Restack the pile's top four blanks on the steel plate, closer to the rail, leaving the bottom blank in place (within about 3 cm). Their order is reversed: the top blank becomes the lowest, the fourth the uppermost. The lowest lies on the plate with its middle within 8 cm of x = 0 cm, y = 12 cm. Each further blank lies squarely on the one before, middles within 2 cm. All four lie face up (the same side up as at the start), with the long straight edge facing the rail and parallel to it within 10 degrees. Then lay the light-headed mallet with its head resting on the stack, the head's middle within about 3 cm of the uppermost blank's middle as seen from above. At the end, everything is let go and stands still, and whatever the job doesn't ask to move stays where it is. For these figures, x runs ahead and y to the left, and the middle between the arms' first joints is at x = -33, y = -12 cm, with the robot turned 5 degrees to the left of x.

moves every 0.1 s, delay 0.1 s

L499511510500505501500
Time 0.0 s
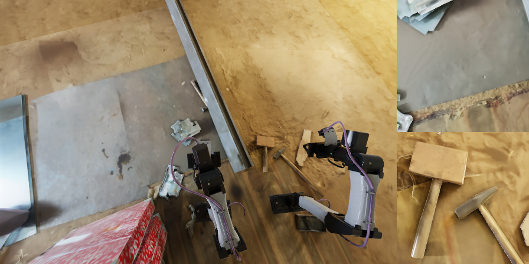C573 R639697297495589545600500510090 L504695284496587550600501508090

L498522521499510501500
L498531530499514502500
L498522527501512501500
L499519529503513502500
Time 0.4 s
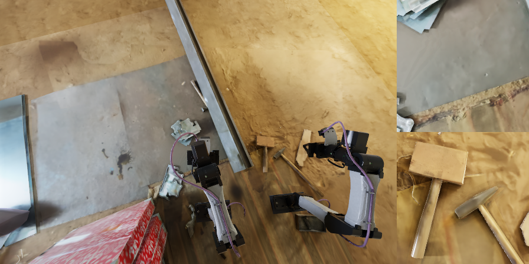C573 R639697297495589545600500510090 L504703288498589546600501501090

L499518531504515502500
L498525536503517502500
L499521528502513501500
L499521529503514502500
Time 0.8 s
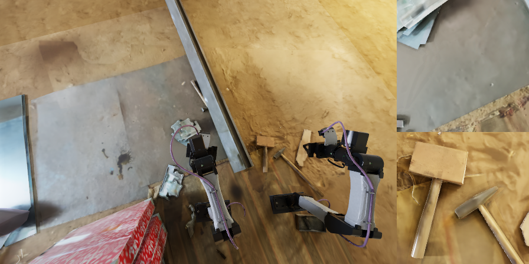C573 R639697297495589545600500510090 L503710295503589545599503489090

L499520530504515502500
L499527535503517502500
L500522527502514501500
L500523527502514501500
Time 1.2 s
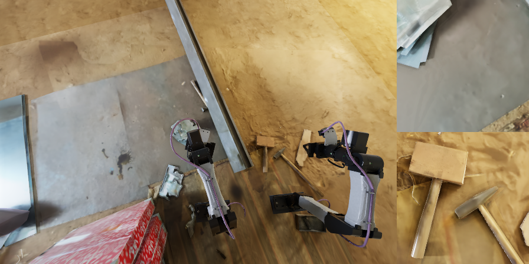C573 R639697297495589545600500510090 L502718303506589544597505476090

L501522529503515501500
L500527534502517501500
L501521527502514500500
L501517529503515501500
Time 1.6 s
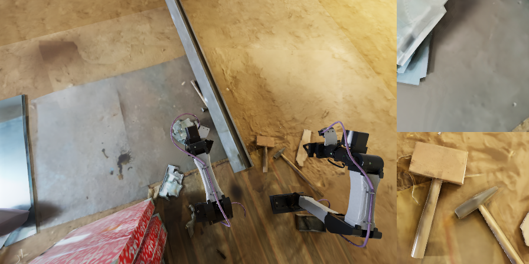C573 R639697297495589545600500510090 L501729310511591540593505464090

L501513533505516501500
L500518540505518501500
L500515531504514501500
L501517529503514501500
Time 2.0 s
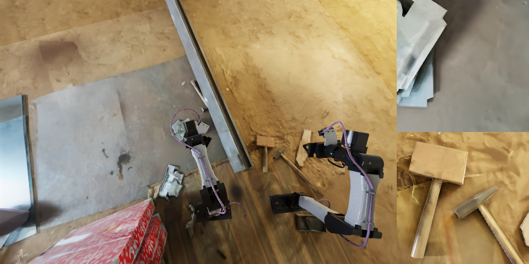C573 R639697297495589545600500510090 L499736318515591538588506453090

L502516530504516501500
L501521538504518501500
L503518528503514500500
L505520527502515499500
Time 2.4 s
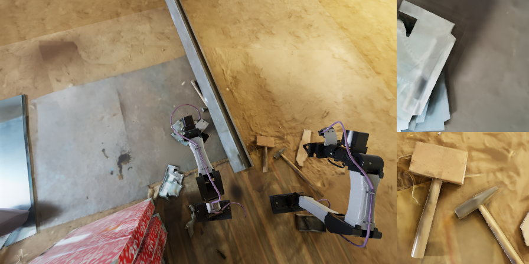C573 R639697297495589545600500510090 L498744326517592537581508442090

L505519528502516500500
L504523536502518500500
L506520524500515499500
L507523520499515499500
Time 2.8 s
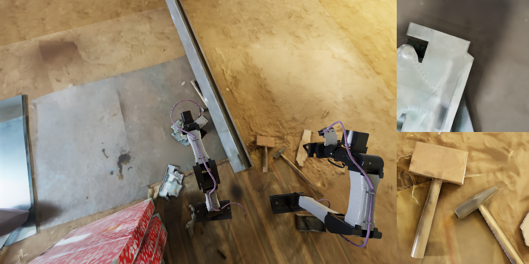C573 R639697297495589545600500510090 L496751336519592535573511433090

L507524521499516499500
L506527529499518499500
L508523519498514498500
L507525512497514498500
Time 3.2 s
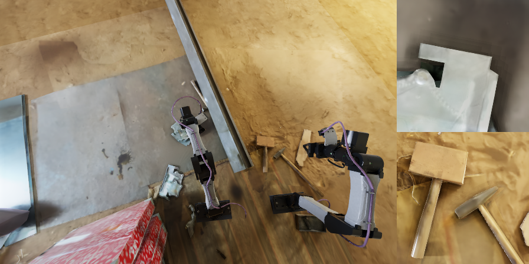C573 R639697297495589545600500510090 L495759345521592533563513424090

L507522507496514498500
L504519513498514498500
L505521509498513497500
L507518501496510496500
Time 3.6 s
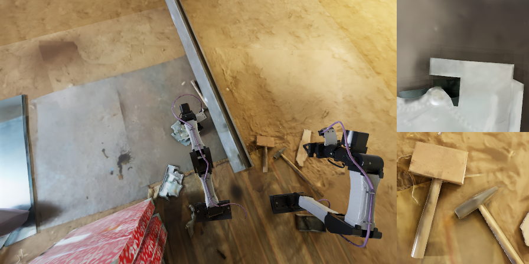C573 R639697297495589545600500510090 L494765351523593530554514417090

L505515496496507496500
L503512496497504496500
L502511496498503496500
L502511498498502496500
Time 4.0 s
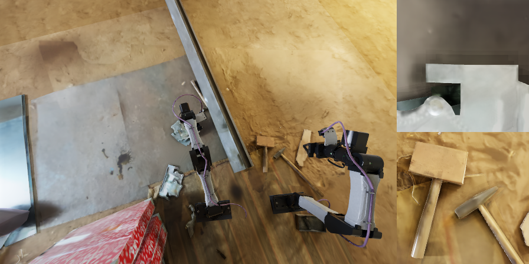C573 R639697297495589545600500510090 L494769351524593527549512414090

L500512498498502496500
L499512499499502496500
L498511497498501496500
L499509497498501496500
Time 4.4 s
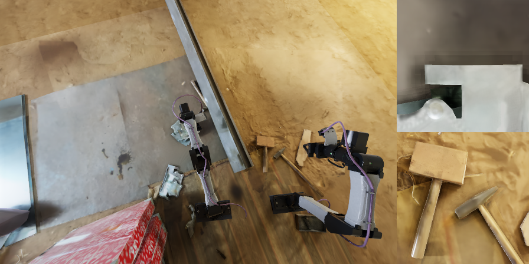C573 R639697297495589545600500510090 L493772352525593526548512413090

L501506497499501496500
L503505496499501496500
L503505496499501496500
L503505496498501495500
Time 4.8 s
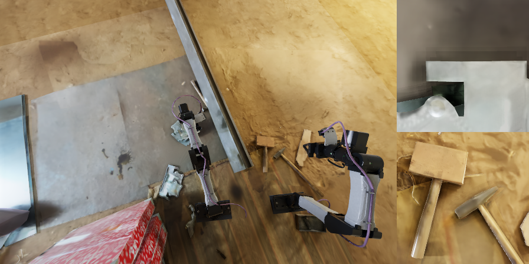C573 R639697297495589545600500510090 L492773352524593526548512413090

L503503497499501496500
L503503497499501496500
L503504497499501497500
L502504497
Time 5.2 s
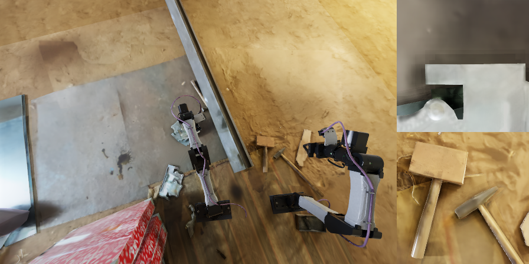C573 R639697297495589545600500510090 L492772352527592527548511413090

L502504497
L501503498
hold
hold
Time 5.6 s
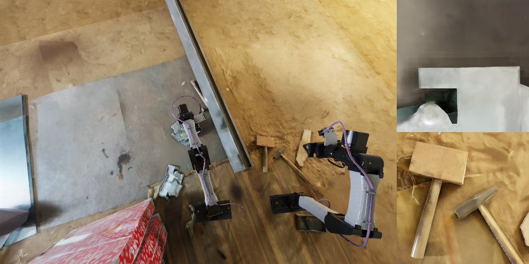C573 R639697297495589545600500510090 L493773351529592526548510413090

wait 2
L502513503499499500500
L505523506
L506525507
L507523509499499500500
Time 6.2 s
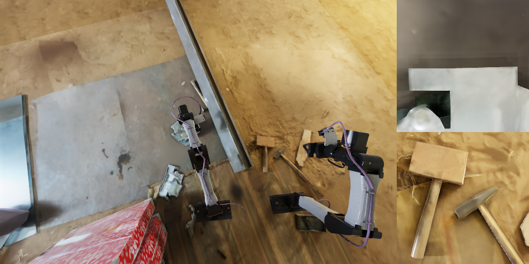C573 R639697297495589545600500510090 L493778350529593523548507412090

L506514512
L507508514
L508507511501498501500
L507505510
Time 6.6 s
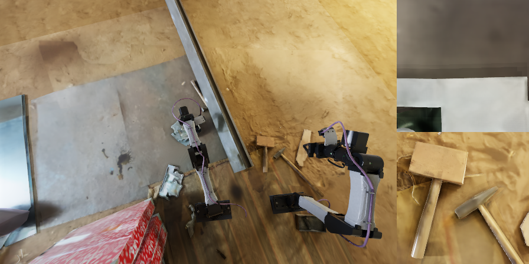C573 R639697297495589545600500510090 L494785351530593522548505412090

L506505510
L505503508
L504503509
L504503509
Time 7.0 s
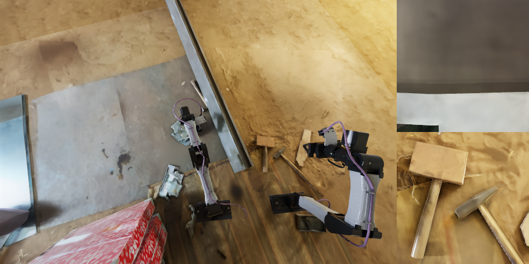C573 R639697297495589545600500510090 L495788352530593522549504413090

L505504509
L505502508
L504500508
L503497508
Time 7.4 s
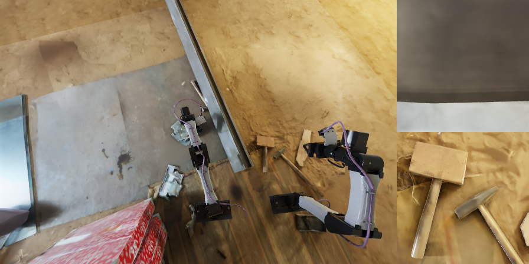C573 R639697297495589545600500510090 L496790353530593521549504413090

L502496508
L502496507
L503497506
L502497506
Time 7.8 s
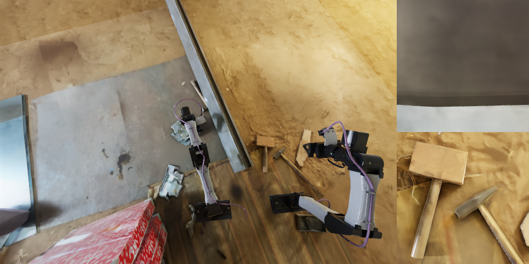C573 R639697297495589545600500510090 L496790353530593522549505413090

L501497504
L499497503
L498499501
L498499500
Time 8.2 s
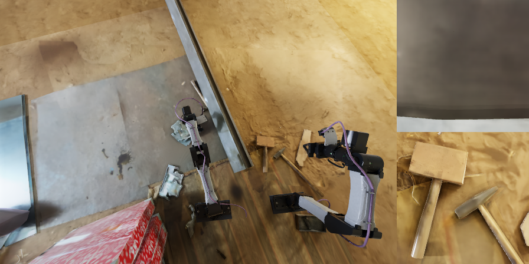C573 R639697297495589545600500510090 L497789355529593523549506413090

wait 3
L501503500
L502506501
L503508501
L504510502
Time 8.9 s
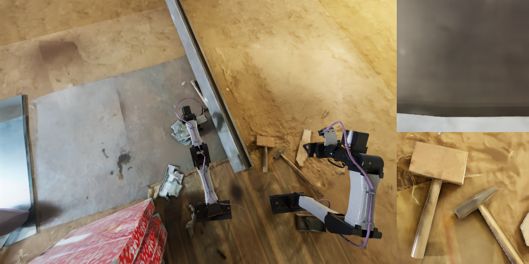C573 R639697297495589545600500510090 L497789355529593524550507413090

L504510501
L504510501
L503510501
L502509501
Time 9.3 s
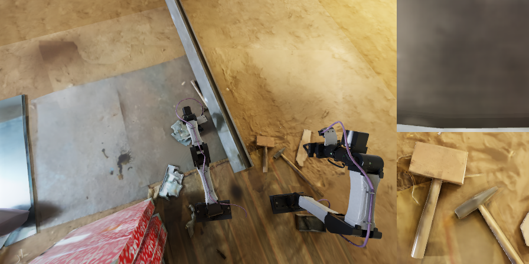C573 R639697297495589545600500510090 L497791355529593524550507413090

L502509500
L502507499
L502505500
L502504500
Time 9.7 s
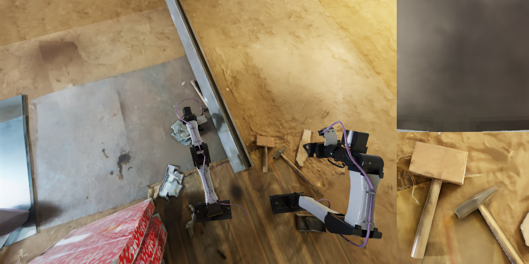C573 R639697297495589545600500510090 L497793355528593524550507413090

L502504499
L502504499
L501502500499501499478
L501502500499500499478
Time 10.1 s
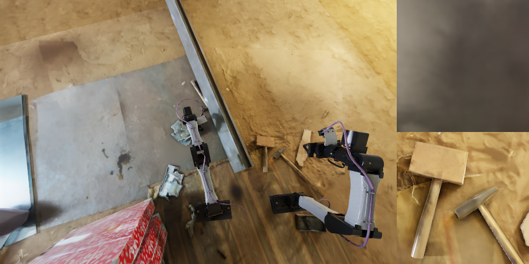C573 R639697297495589545600500510090 L497793356528593524549507413086

L501501498499500499487
L501502496499500499487
L501501496499500499487
L501501497
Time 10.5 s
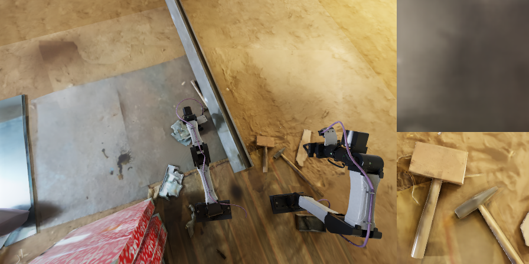C573 R639697297495589545600500510090 L497793356528593524550507413082

L501501497
L501501497
L501501498
L501501498
L501501498
L501501498
L501501498
L501501498
L501501498
L501501498
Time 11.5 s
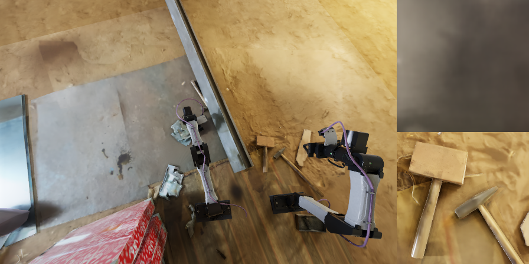C573 R639697297495589545600500510090 L497793356528593524550508413082

L501501498
L501500498
L501483497
L502465496
L504457492499496500490
L503449494501491501490
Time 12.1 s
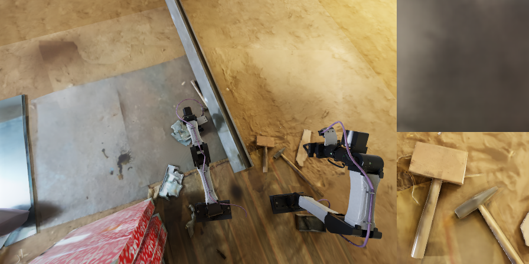C573 R639697297495589545600500510090 L499793353531593520550503413082

L500449501505484503490
L498453513510478506490
L497463517512474507490
L496471517512471508490
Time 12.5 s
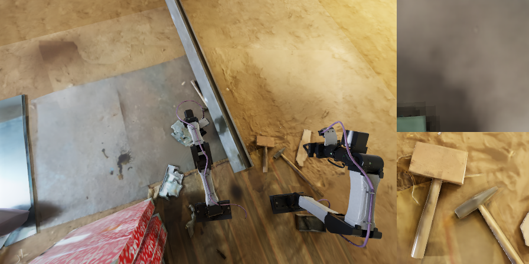C573 R639697297495589545600500510090 L503787343531594516561493421082

L495475519512470508490
L493474520512469508490
L492471523513468509490
L492469522513468509490
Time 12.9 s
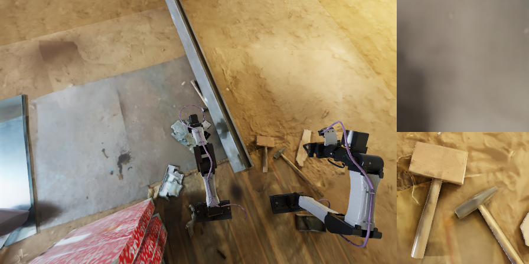C573 R639697297495589545600500510090 L506789337524595519580492440082

L492469521513468509490
L492470520513468508490
L492471519513468508490
L492472519512467508490
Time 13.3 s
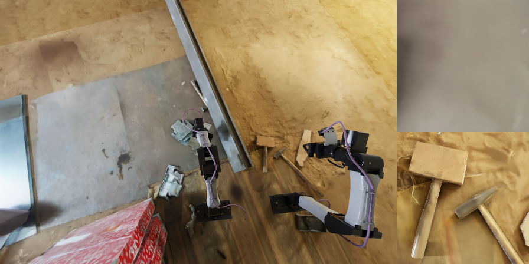C573 R639697297495589545600500510090 L509789332514596522593495464082

L492472519512467508490
L493471518512467508490
L492472517512467508490
L492473517512467508490
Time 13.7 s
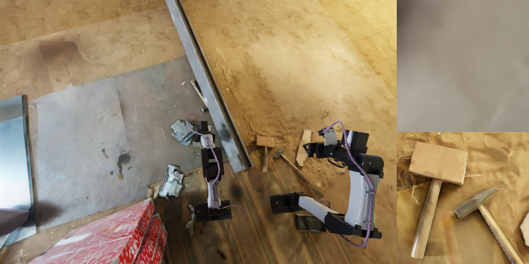C573 R639697297495589545600500510090 L511790328504597522600498491082

L492474518512467508490
L492476518512467508490
L492483517512472507490
L492489516513477507490
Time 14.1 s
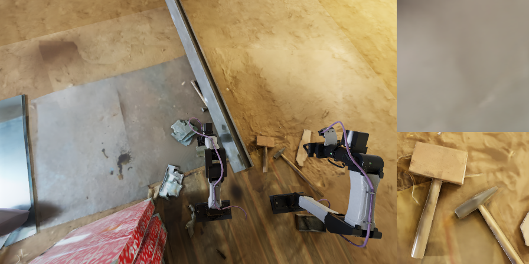C573 R639697297495589545600500510090 L513791324495598520598501519082

L490495519513485507490
L489497524513490507490
L489497529513494507490
L490499528511496507490
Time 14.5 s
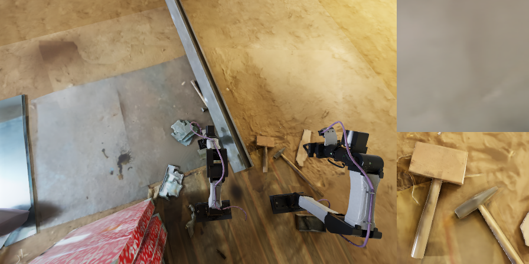C573 R639697297495589545600500510090 L513794323491597522595502532082

L491501523509497506490
L491500521508497506490
L491498522509497506490
L491498522509498506490
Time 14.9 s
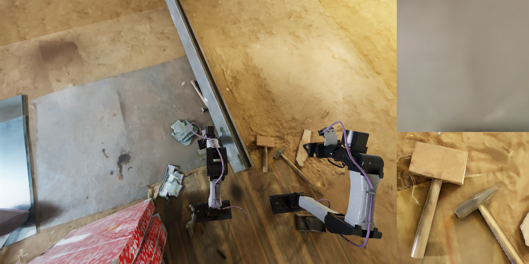C573 R639697297495589545600500510090 L513797323490597523594502533082

L491499522508498506490
L491498521508498506490
L491495521508498506490
L491493521508498507490
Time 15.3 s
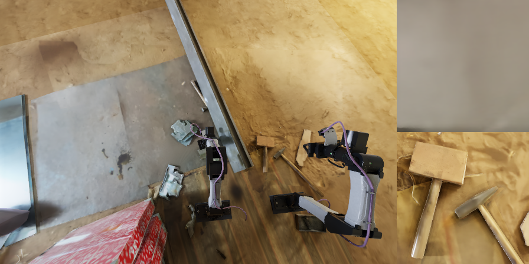C573 R639697297495589545600500510090 L513799324490597524594501533082

L491493519507498507490
L491493519507498506490
L492494517506498506490
L494494514505498504490
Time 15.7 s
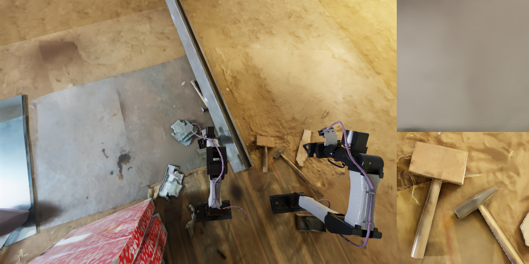C573 R639697297495589545600500510090 L512799326488596526594503534082

L496495510503499503490
L498496506
L500496504501500500514
L501497502501500499508
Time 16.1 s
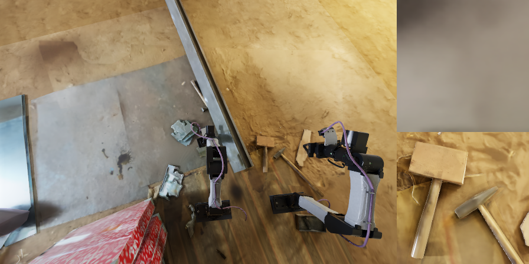C573 R639697297495589545600500510090 L511799328484594529593505535082

L501499500500500499507
L501499500
hold
hold
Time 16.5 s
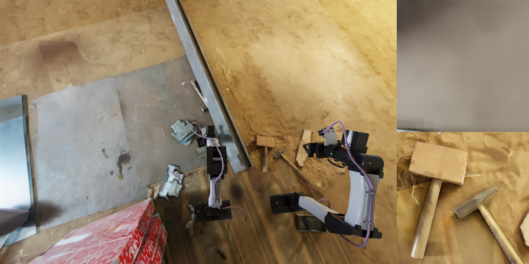C573 R639697297495589545600500510090 L511798329484594529593505535088

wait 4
L500494504
L498489507
L498476503
L499466496
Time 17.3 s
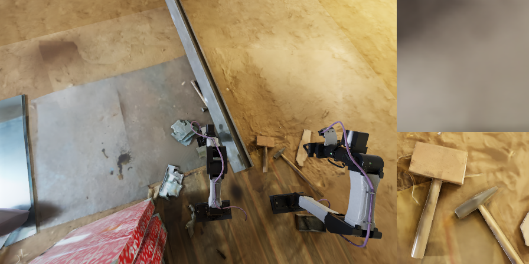C573 R639697297495589545600500510090 L511797330484594529594505535088

L489466492500507500500
L479468494502514499500
L467480494502521499500
L459490493501525499500
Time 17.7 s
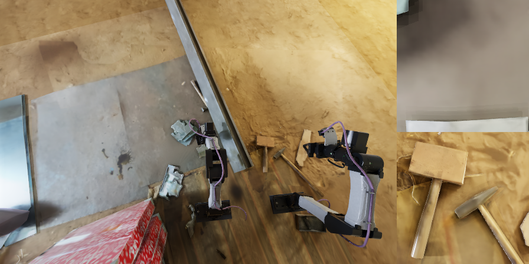C573 R639697297495589545600500510090 L508788331487594532595503530088

L459493495501528499500
L464490499503531499500
L467488502504533499500
L467486505504534498500
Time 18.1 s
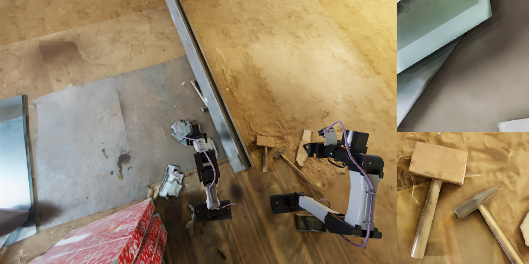C573 R639697297495589545600500510090 L493787328496594533599501510088

L466488504504534498500
L467495500503533498500
L470503494500533497500
L472506490499533496500
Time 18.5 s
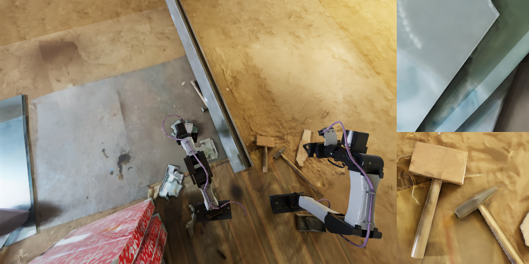C573 R639697297495589545600500510090 L478780332505592539599501484088

L473503491499533495500
L473501491500533495500
L474501490500533495500
L479503487499532494500
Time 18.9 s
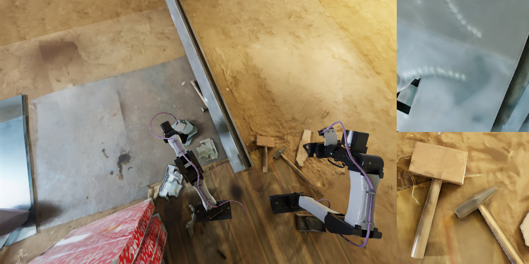C573 R639697297495589545600500510090 L464779333516591538591501458088

L492506485498526493500
L497509482497523493500
L500510482497521492500
L497509485498519493500
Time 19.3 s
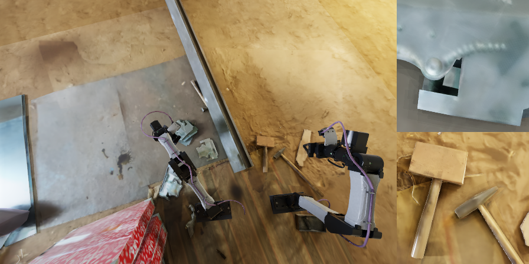C573 R639697297495589545600500510090 L455779333524591534579502439088

L500509485498513493500
L503510482497508493500
L505511483497506493500
L503511488498504494500
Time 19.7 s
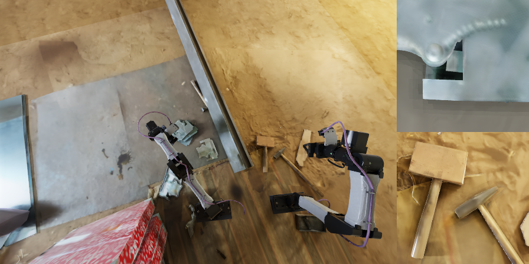C573 R639697297495589545600500510090 L452780331529591531572501431088

L500512490499503494500
L499512489499502494500
L498511490499502495500
L499510490499502495500
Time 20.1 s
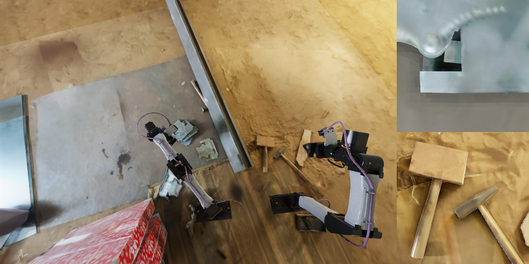C573 R639697297495589545600500510090 L450781330530591530571500430088

L502508492499502495500
L505508492499502495500
L506507492499502495500
L506507493499501495500
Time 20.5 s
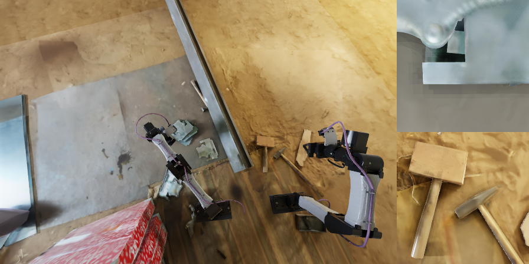C573 R639697297495589545600500510090 L449782330530591530571500429088

L506507493499501495500
L506507493499501495500
L506508493499501495500
L505507494499501496500
L503505496499501497500
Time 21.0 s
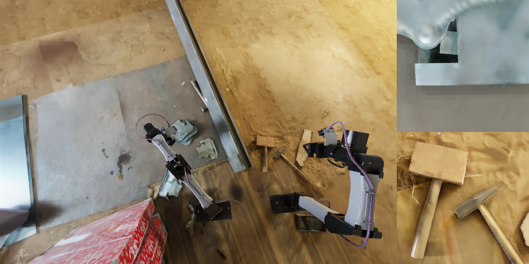C573 R639697297495589545600500510090 L450783329532590530570498429088

L502504498
hold
L499497502
L497493504
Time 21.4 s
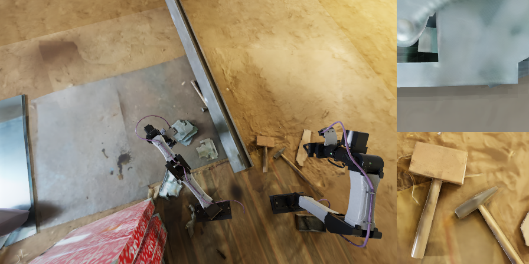C573 R639697297495589545600500510090 L451785327536589527570494428088

L497493504
L498495503
L499497501
L499498501
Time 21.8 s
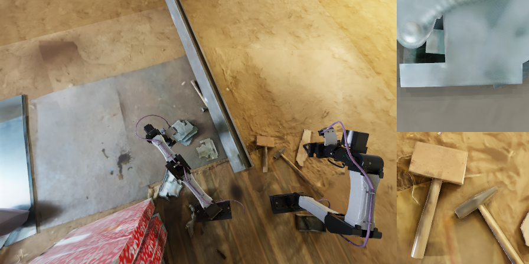C573 R639697297495589545600500510090 L451784328535589528570495428088

L500498501
L500498501
hold
L503505505500498500500
L507510508499497499500
L507511508499497499500
L507515507499497499500
L508519507
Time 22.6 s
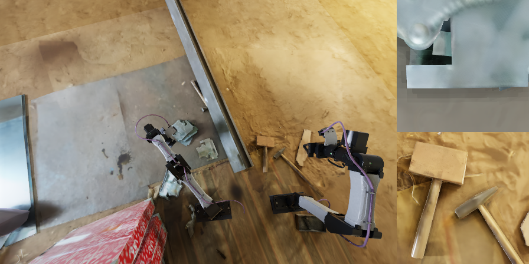C573 R639697297495589545600500510090 L450784329534589530571496430088

L508522505
L508523503498499498500
L507522502498499498500
L508522502498499498500
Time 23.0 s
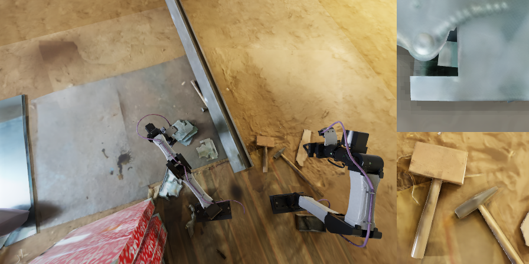C573 R639697297495589545600500510090 L451787330534589530571497430088

L507518504
L507516506
L507515504
L507515502
